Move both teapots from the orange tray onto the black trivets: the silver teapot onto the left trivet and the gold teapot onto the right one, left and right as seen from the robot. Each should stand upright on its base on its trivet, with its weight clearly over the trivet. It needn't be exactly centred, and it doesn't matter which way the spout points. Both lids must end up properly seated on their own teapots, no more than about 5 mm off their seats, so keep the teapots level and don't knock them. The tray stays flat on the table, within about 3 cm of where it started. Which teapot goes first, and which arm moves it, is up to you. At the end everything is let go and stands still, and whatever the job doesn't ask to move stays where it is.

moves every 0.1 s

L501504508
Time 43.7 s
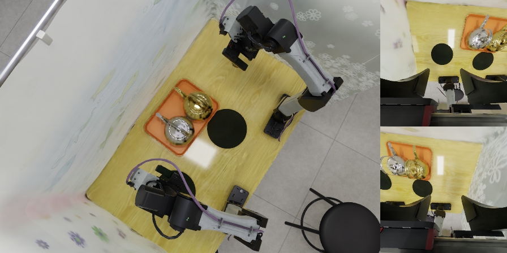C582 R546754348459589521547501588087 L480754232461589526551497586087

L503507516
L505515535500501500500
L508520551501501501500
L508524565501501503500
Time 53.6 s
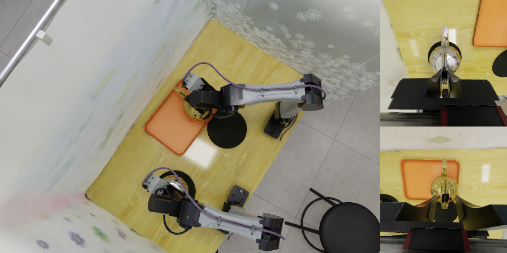C582 R511790316451579537558498582050 L482793226461587530558499581014

R496507500500501503490 L504518499
R496504501500501503491 L504515499500500499529
R496502501 L505513498499500498529
R496499501 L505506498499500498534
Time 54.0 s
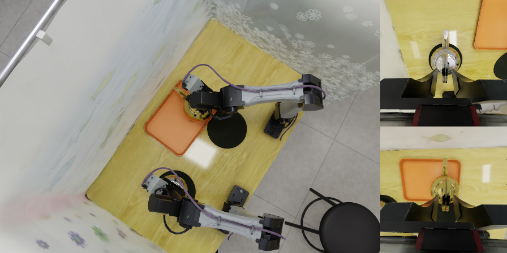C582 R510792316450579537558498582041 L481793226458586530558500581043

R497498501 L509502497499500496511
R498498501 L512489496499500495529
R499498501 L513475495499500495523
R499498501 L519468493498500494527
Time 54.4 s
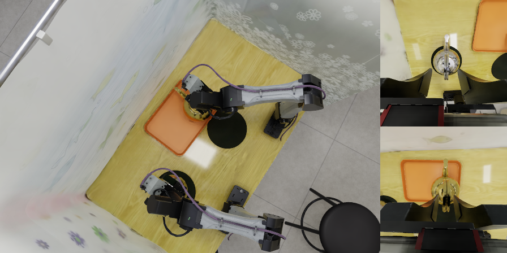C582 R510792316450578537558499581041 L479785226454583531558502581075

R500498501 L525471490498500492514
L529483489497500489509
L530492489497500488500
L527504493497501487500
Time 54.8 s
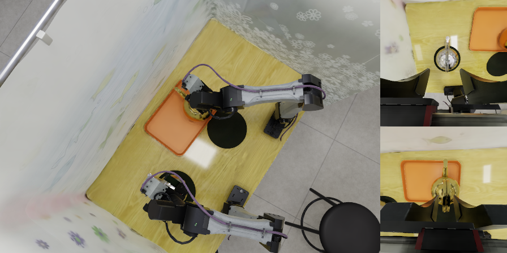C582 R510792316450578537558499581041 L481774225453582531558502582086

L523511495497501488500
L519514496497501489500
L517514496498500490500
L515514496498500491500
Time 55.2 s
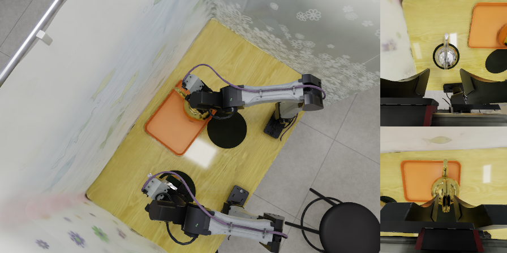C582 R510792316450578537558499581041 L483774224455584531558501582086

L514513497498500492500
L512512497498500493500
L509511498498500494500
L506509498499500495500
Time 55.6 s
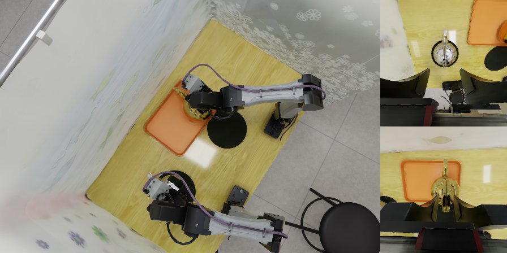C582 R510792316450578537558499581041 L485775224459586530558499581086

L504508499499500497500
L502508499
L501506499
L499502500
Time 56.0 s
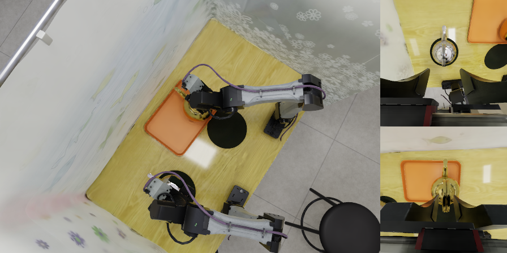C582 R510792316450578537558499581041 L486777224461587529558498581086

hold
hold
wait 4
R500499500500500500460
R500499500500500500460
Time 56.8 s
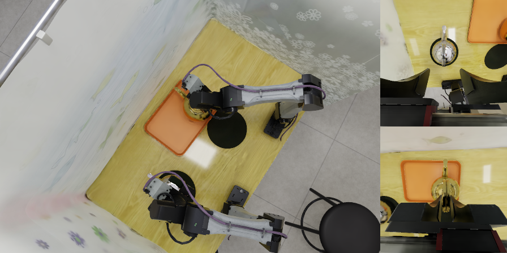C582 R510792316450578537558499581019 L486777224461587529558498581086

R500499500500500500479
R500499500500500500483
R500499500500500500483
R500499500500500500483
R500491501
R501484502
R502468503
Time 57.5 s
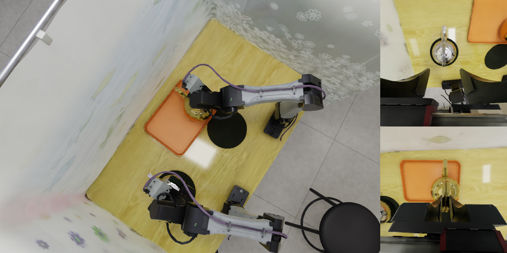C582 R511791316451579538558498581018 L486777224461587529558498581086

R501454503
R503447499
R506450496500500503490
R520465488
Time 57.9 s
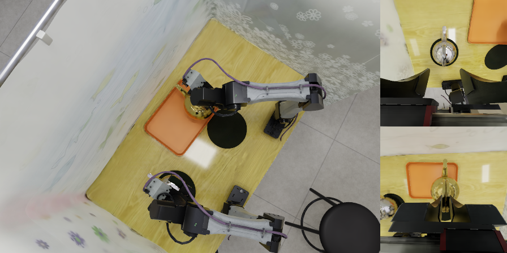C582 R511780316451579538559498581018 L486777224461587529558498581086

R531473483
R543479472
R550483467500501503490
R553493468501502502490
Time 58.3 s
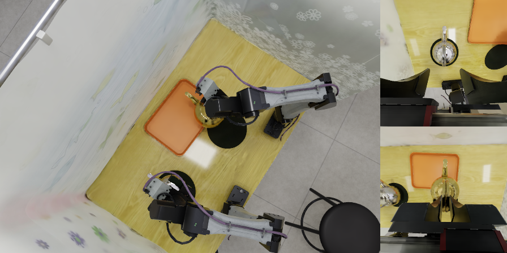C582 R524774305448578534555500583018 L486777224461587529558499581086

R551500472501504500490
R542507480502506499490
R535511485502506500490
R527518492503507501490
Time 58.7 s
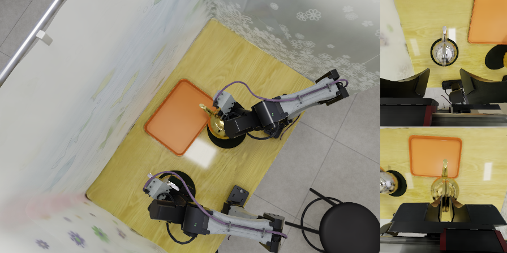C582 R537777295449579533554500584018 L486777223461587529558499581086

R522523496503506501490
R512522500503506502490
R505518503503505502490
R498508503502504504490
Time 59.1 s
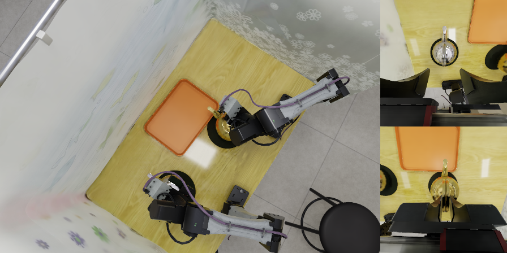C582 R544785294453581536557496582018 L486777223461587529558499581086

R493499502501503506490
R492494501501502507490
R492494501501501506490
R494495501502501505490
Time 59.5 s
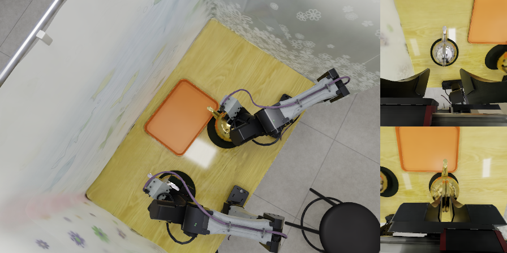C582 R543786294452580536558498581018 L486777223461587529558499581086

R495496502502501504490
R495497502502501503490
R497498502
R498498501
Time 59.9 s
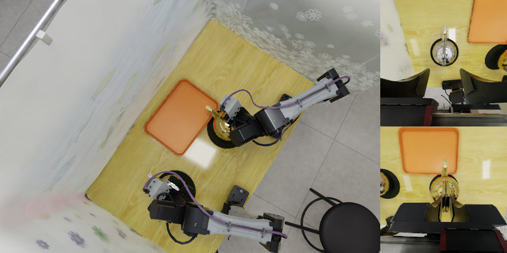C582 R542785295450578538559498581018 L486777223461587529558499581086

hold
hold
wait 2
R500504499
R500509499
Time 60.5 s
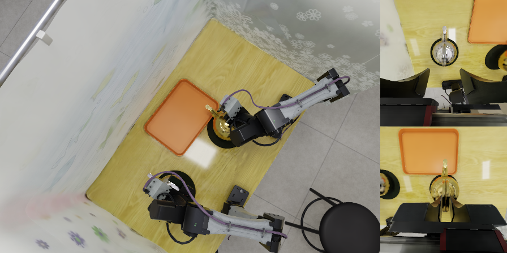C582 R542785295450577538559498581018 L486777223461587529558499581086

R500514500
R500517500
R500515500
R499512499
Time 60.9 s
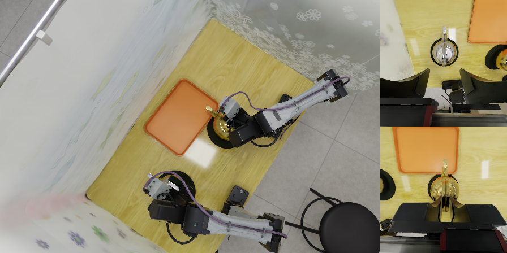C582 R543790295451578539559497581018 L486777223461587529558499581086

R498508499
R498505499
R498503499499500501525
R499502499499500501525
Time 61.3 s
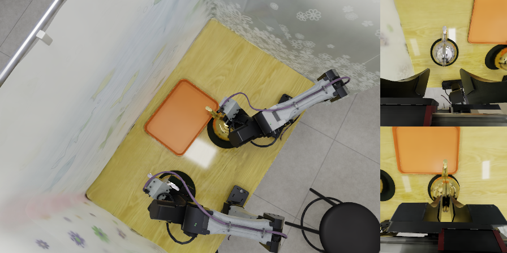C582 R542791295449577539559498581030 L486777223461587529558499581086

R499502499499500500522
R503505499
R505507500500499496500
R506507500500499496500
R506507500500499496500
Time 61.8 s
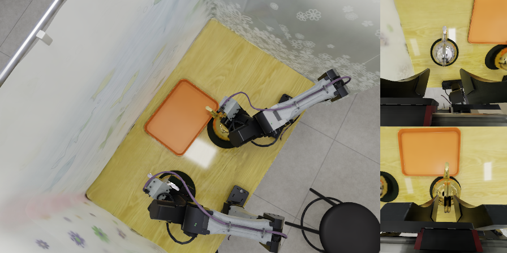C582 R541791295447576539559500580041 L486777223461587529558499581086

R505500499500499496512
R505492499499499496512
R506478498499499497529
R507465496499499497522
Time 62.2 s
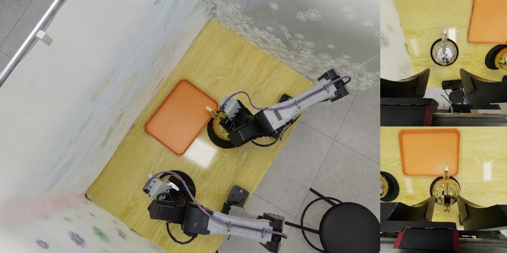C582 R541787295447575538559501580067 L486777223461587529558499581086

R511459493499499497526
R516461493500499495514
R519472495502500493508
R519479499503501493500
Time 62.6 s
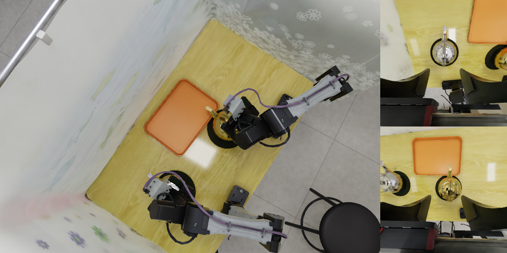C582 R542774291444575535558505581086 L486777223461587529558499581086

R516489502503501493500
R512495505503501494500
R509498505503501495500
R506499504503501496500
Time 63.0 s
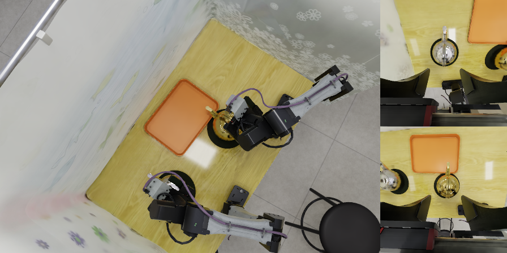C582 R544773291447577536558502581086 L486777223461587529558499581086

R505498503502501497500
R504498502502501497500
R503498502502500498500
R502498501
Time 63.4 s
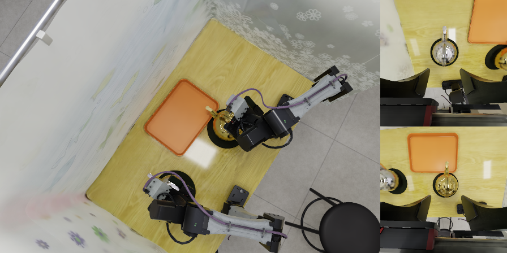C582 R545773291449577537559500581086 L486777223461587529558499581086

R501499501
hold
hold
hold
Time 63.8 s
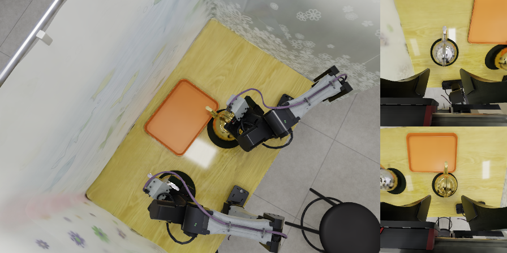C582 R546773292449577538559499581086 L486777223461587529558499581086

hold
hold
hold
hold
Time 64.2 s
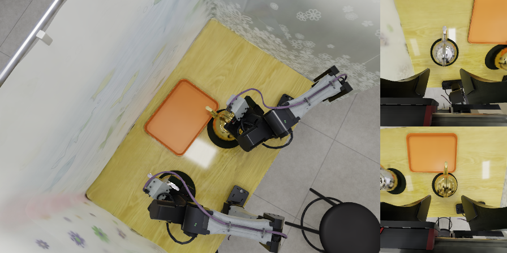C582 R546772292449577538559499581086 L486777223461587529558499581086

hold
hold
hold
hold
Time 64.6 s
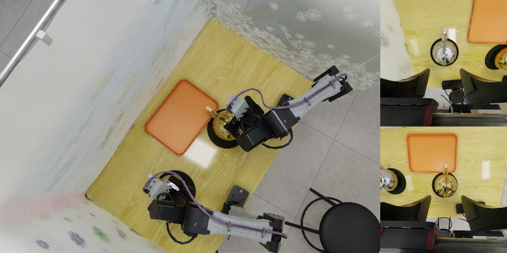C582 R546772292449577538559499581086 L486777223461587529558499581086

hold
hold
hold
hold
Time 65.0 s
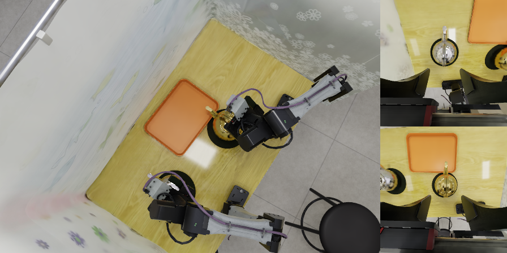C582 R546772292449577538559499581086 L486777223461587529558499581086

done
